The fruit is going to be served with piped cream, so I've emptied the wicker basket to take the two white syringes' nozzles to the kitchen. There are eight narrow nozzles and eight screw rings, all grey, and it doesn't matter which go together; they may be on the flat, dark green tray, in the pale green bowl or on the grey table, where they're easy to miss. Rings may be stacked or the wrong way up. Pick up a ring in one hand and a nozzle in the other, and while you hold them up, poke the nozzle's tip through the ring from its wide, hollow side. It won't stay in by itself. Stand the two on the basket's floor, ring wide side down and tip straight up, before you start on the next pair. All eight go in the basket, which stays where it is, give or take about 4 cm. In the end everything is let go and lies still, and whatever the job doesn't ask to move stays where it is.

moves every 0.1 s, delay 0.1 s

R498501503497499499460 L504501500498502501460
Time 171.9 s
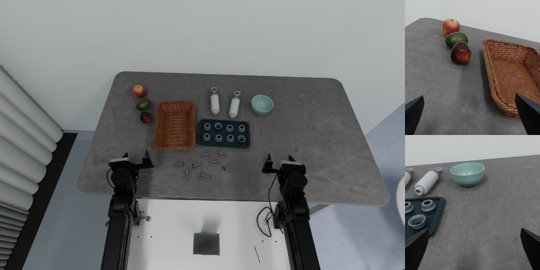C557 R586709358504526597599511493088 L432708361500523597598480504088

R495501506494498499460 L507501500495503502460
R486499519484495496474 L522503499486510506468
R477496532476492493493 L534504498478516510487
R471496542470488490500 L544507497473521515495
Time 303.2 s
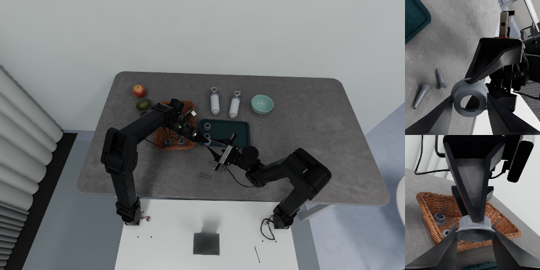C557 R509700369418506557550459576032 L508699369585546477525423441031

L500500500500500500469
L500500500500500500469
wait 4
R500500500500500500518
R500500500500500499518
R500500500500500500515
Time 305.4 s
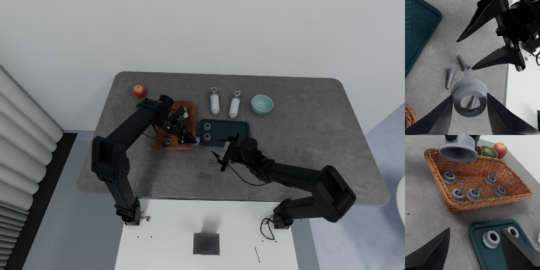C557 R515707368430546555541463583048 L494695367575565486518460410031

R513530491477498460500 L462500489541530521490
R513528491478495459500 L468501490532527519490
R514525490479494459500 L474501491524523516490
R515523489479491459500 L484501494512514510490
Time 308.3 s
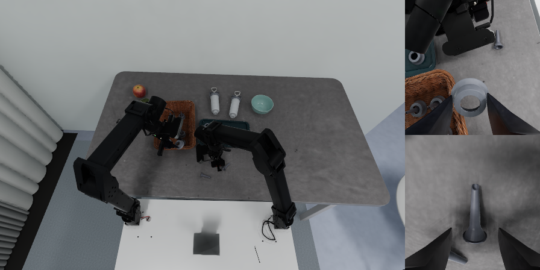C557 R523737364519598501494500600044 L479694363551586502479515403031

hold
hold
hold
hold
R500500500500499500460
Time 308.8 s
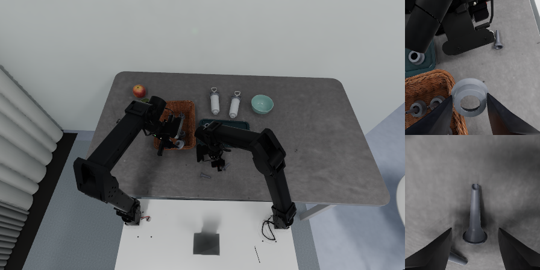C557 R523738364519598501495500600044 L479694363551586502479515403031

R500500500500499500460
R500500500500500500471
R500500500500500500481
R500500500500500500481
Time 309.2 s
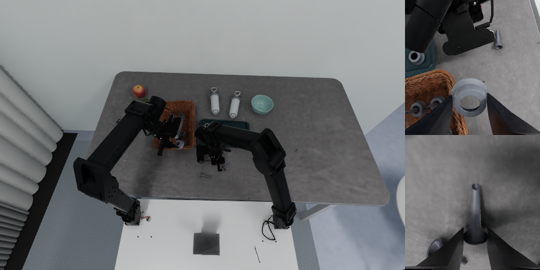C557 R523738364519598501494500600021 L479694363551586502479515403031

R500500500500500500481
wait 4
R500498500
R500495500
R495485500502502507490
R491474501504504515490
R483470503507507528490 L510502500502500500490
R478474504508509536490 L520504501505499500490
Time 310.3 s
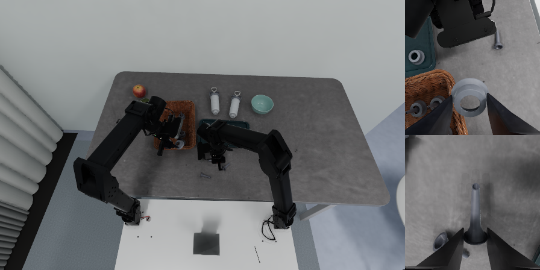C557 R521732364507600503497497600021 L479694362551586502478515404031

R474476506509507542490 L539507503510495498490
R472475508511506544490 L553509506514492495490
R470472509513502544490 L540504508511492494490
R469470509514499543490 L520499509506493495490
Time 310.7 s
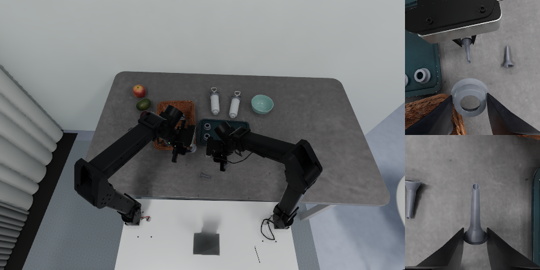C557 R515725364460591515510488599021 L493698361552584513480526406031

R471468510516496541490 L505497507503496498490
R472467509517494540490 L503498504
R478470508515494531490 L502499503
R483473507512495523490 L502498503
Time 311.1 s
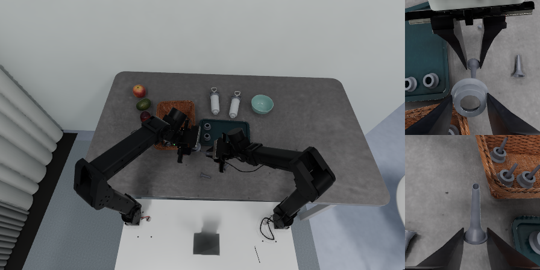C557 R507718366423559525514477596021 L496698362554583517484530406031

R490482505507498513490 L501498503
R495489503504499507490 L501498503
R497492502502500503490 L501499503
R498495502 L501499502
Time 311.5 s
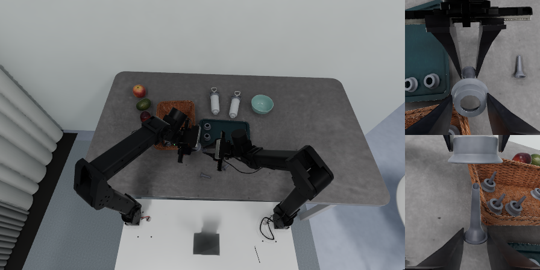C557 R504714367415545526514472595021 L496697362554582518485530406031

R499495502
R499495502
R499496501
R499496501
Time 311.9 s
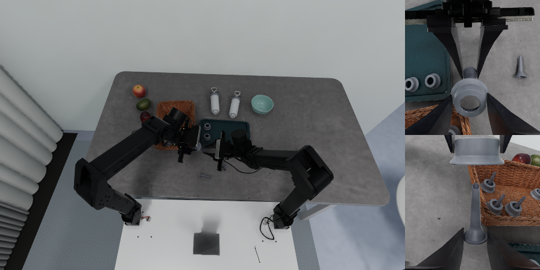C557 R504714367415545526514472595021 L496697362554582518485531406031

R499497501
hold
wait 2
R498496499
R497494498
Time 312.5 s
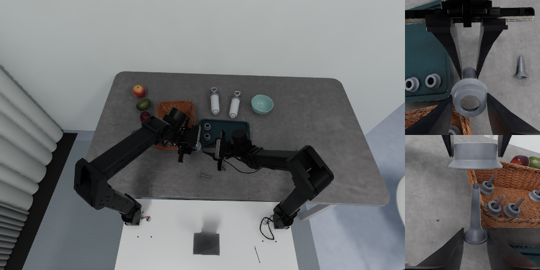C557 R503713367414544526515472595021 L496697363554582518485531406031

R496492496
R495491495
R492487495
R491484496
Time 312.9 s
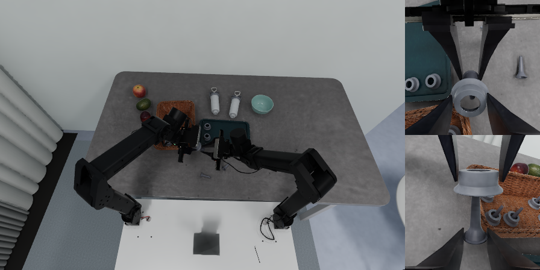C557 R501708365414543526514471595021 L496697363554582518485531406031

R492486497
R493489497
R497495498
hold
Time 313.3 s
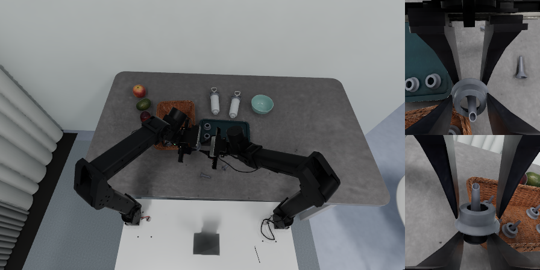C557 R497702364414543526514471595021 L496697363554582518485531406031

R501502501
R501502501
R501502501
hold
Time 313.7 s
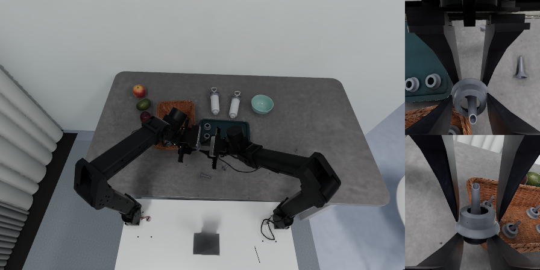C557 R497702364414544527515471595021 L496697363554582518485531406031

hold
hold
L500500500500500500514
L500500500500500500509
L498496499499501494508
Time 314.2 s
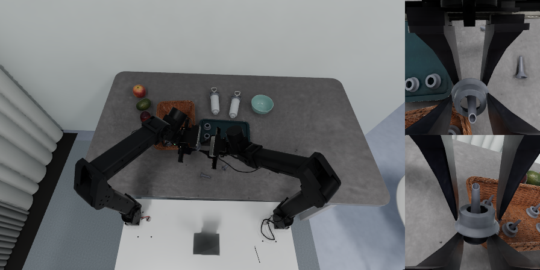C557 R498702364414544527515471595021 L496697363554582518485531406036

L495491498498503489500
L496492496498504489500
L499495495499505491500
L501498495499504495500
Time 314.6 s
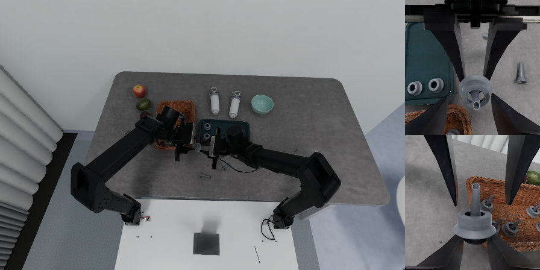C557 R498702364414544527515471595021 L495694363563576516488530406040

L501499497499502498500
L501500497
L501501498
L501501498
L501501498
L501500498
L500500498
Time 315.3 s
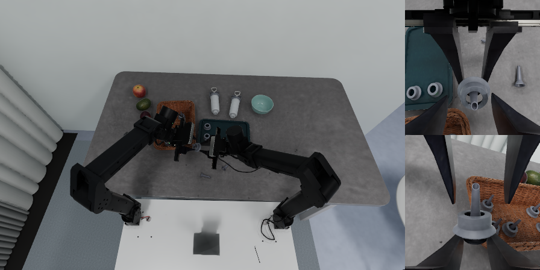C557 R498703364414544527515471595021 L495694362565574515487530406040

hold
hold
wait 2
L500500500500500500460
L500501500500500500460
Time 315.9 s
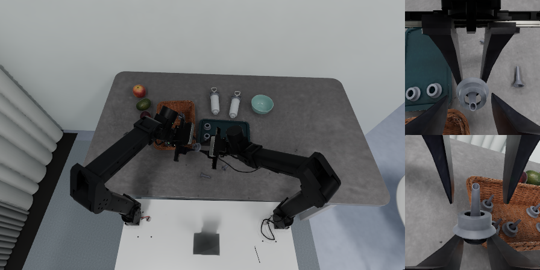C557 R498703364414544527515471595021 L495694362565574514487530406033

L500501500500500500474
L500500501501500500494
L500500501501500500495
L500500501501500500495
L500500501501500500495
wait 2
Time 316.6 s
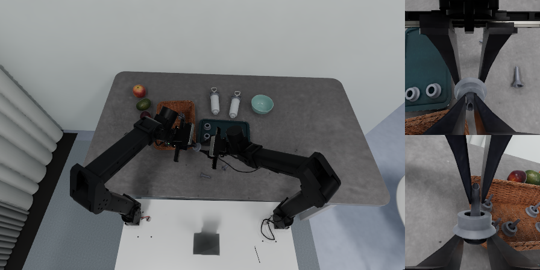C557 R498703364414544527515471595021 L495694362565574514486530406005

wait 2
R499500499500499500515
R499500499500499500515
R500500499500499500512
hold
R500499502
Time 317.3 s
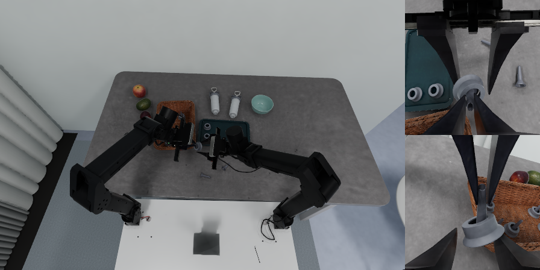C557 R497703364414544526514472595034 L495694362565574515486531406005

R500499502
hold
L498498498
L496495499498499500495
R501499501 L488493511493491502495
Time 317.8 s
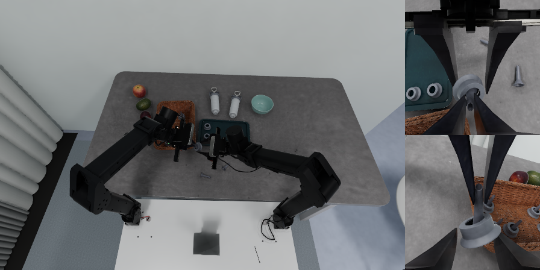C557 R497703364414544526514471595034 L494694362565575515486530406005

L482491522489483504495
R509499498498501500500 L478507541483469508495
R517497495497502500500 L478521555478460510495
R525500492485508498500 L477530562477454511495
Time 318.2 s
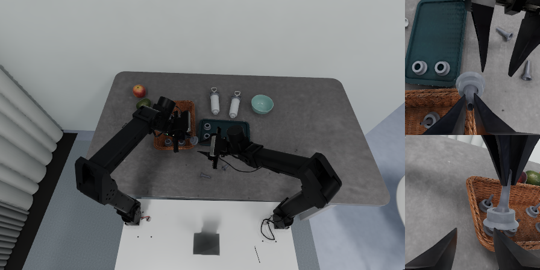C557 R499702364414544527515472595034 L489694373555581518510516402005

R529505491473514496500 L477529563478452511495
R526514491461522494500 L477528563482451511495
R521518493455528493500 L477531563483450511495
R518520494454533492500 L478539557486453511495
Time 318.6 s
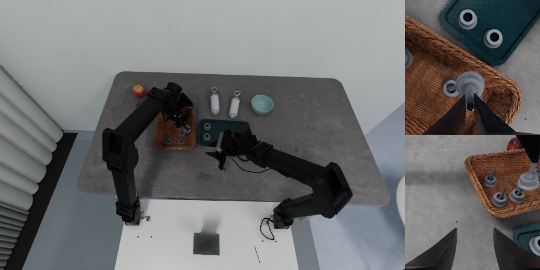C557 R509703361422557526533503594034 L481705398529593521563498422005

R517520494456534491500 L478547550489457510495
R517520494458537489500 L484546531493471507495
R518520494461538488500 L490542517497482505495
R517519493466537488500 L496525509500492502495
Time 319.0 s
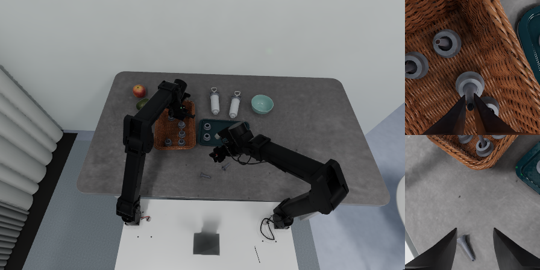C557 R514710359439577520570540559034 L475722414509598518591499458005

R517518494470536487500 L499517505501497501495
R512512496480526490500 L499509503
R509507497489517494500 L499505503
R505503499496508497500 L499503502
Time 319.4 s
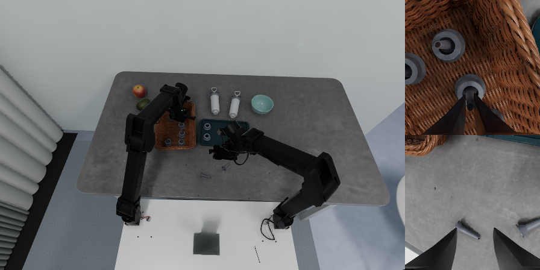C557 R519715357456589512589543515034 L475727415508598518592499461005

R503501500499503498500 L498503502
R502500501 L498503502
L498503502
R502501501 L499503501
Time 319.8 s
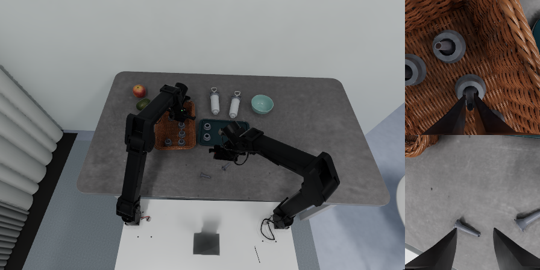C557 R519715357457590511590542510034 L475727415508598518592500461005

R502501501 L499502501
L499502501
hold
hold
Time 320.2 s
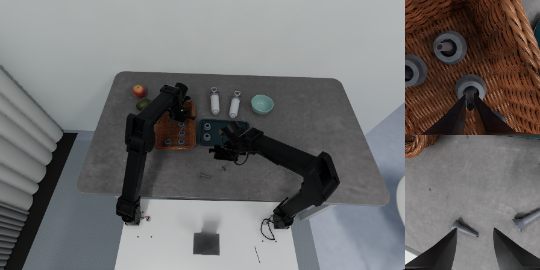C557 R519715357458590512591541510034 L475728416508598519592500461005

hold
R501502499498503499508 L499501500500500500540
R502503499496506498508 L499501500500500500540
R507508498489518493505 L500499499499500500533
R511512496483530488500 L501496500500500500513
